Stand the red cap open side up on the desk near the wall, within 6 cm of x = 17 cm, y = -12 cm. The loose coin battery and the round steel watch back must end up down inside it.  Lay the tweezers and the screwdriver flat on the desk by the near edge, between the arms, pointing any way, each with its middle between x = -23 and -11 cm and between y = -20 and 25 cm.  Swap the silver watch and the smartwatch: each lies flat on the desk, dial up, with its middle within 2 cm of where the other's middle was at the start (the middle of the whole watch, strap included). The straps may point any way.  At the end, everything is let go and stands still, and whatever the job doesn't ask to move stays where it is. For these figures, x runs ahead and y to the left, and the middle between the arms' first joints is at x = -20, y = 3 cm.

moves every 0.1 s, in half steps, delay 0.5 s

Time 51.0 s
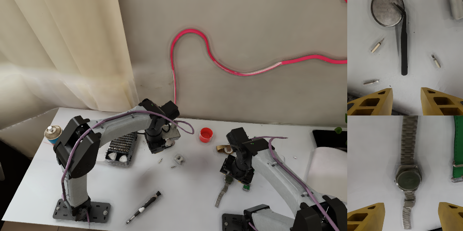C557 R561704314499600499587500451052 L485703344500600500539500408027

R497524508 L498526500
R497522508 L498526500
R495522509 L498526500500502500500
R495524509 L498526500
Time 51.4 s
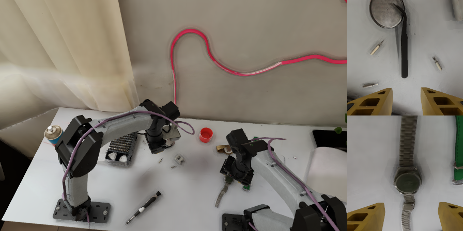C557 R562706314499600499587500451052 L485704345500600500539500408027

R497522506 L498524500
R497524506 L498524498
R497524506 L498526500
R497522506 L496524498
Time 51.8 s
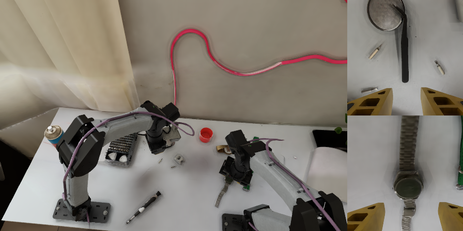C557 R562708314499600499587500451052 L485707345500600500538500407027

R497522506 L496526498
R497522506 L496526498
R497522506 L498524500
R496524504 L498524498
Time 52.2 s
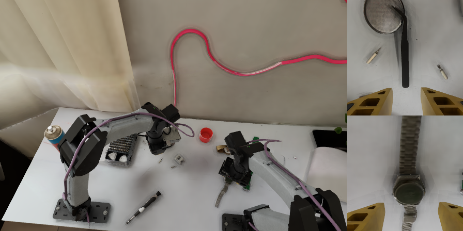C557 R561711314499600499587500451052 L486709345501600500537500407027

R497524506 L496526498
R497522506 L496524498
R497516506 L496520498
R497512506 L496514498
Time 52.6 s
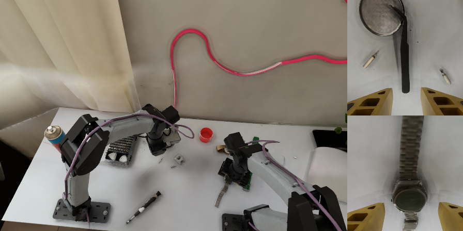C557 R561713315499600499587500451052 L485712345500600500537500407027

R496508504 L496510498
R498508502 L496510496
R498508500 L496506498
R498508500 L498504498
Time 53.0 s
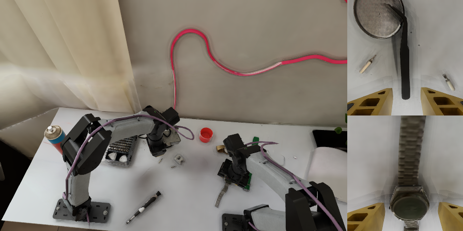C557 R561715315499600499587500451052 L486714345500600500537500407027

R498508500 L500504500
R498504502 L500506500
L500506500
L500508500
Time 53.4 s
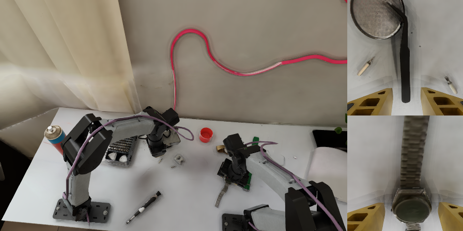C557 R561716315499600500587501451052 L485715345500600500537500407027

L500510500
L498510498
L500510498
L500510500
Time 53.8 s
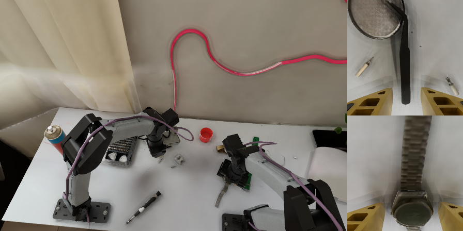C557 R561717315499600499587500451052 L485716345501600500537500407027

L500508500
L500510500
L500500500
hold
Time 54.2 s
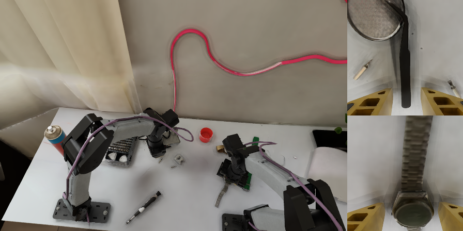C557 R561717315499600500587501451052 L485717345501600500537500407027

L500498500
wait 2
L500500500
R500500500500500500460 L500500500500500500473
R500500500500500500460 L500500500500500500473
R500500500500500500464 L500500500500500500490
R500500500500500500464 L500500500500500500493
R500500500500500500465 L500500500500500500493
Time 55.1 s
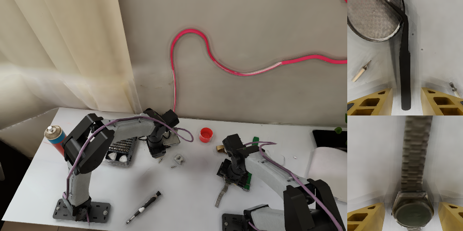C557 R561717315499600500587500451052 L485717345501600500537500407027

L500500500500500500493
R500476500 L500476498
R502454498 L500452498
R500430498 L502426500
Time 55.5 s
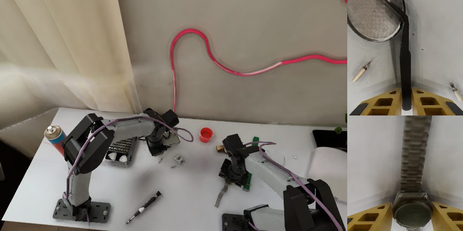C557 R561717315499600500587500451036 L485717345501600500537500407009

R500416500 L504402502
R501440494 L504414504
R505468487 L502434500
R506488483494500499490 L498458498
R505492489 L500470498
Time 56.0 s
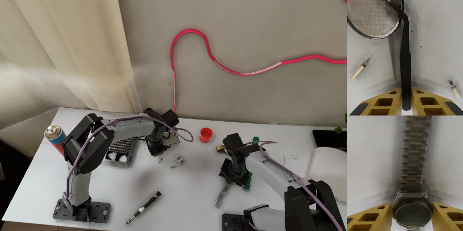C557 R561714315499600499587500451036 L485717344499600499537499407009

R502492496 L502470502
R502492498 L504470504
R500492502 L507472505504500496493
R500492502 L507476505504500496493
